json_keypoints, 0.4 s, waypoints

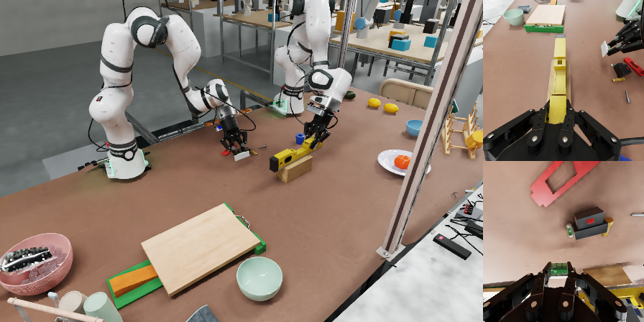R 256 -89 67, 59 -5 -81, 15 99 5, 38. L 459 154 117, 1 -57 -82, -100 -1 -1, 33. Camera 1270 -850 857, -67 51 -55, 61 79 -1
{"right": {"points": [185.6, -83.1, 163.8, 251.9, -117.3, 65.3, 260.4, -59.7, 68.3]}, "left": {"points": [457.7, 221.6, 216.1, 432.5, 153.5, 116.8, 486.0, 153.9, 117.4]}}

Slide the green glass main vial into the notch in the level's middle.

{"right": {"points": [207.6, -64.6, 174.5, 279.1, -64.7, 77.6, 287.9, -48.9, 86.1]}, "left": {"points": [457.6, 221.5, 216.1, 449.2, 153.6, 117.0, 469.3, 153.8, 117.3]}}
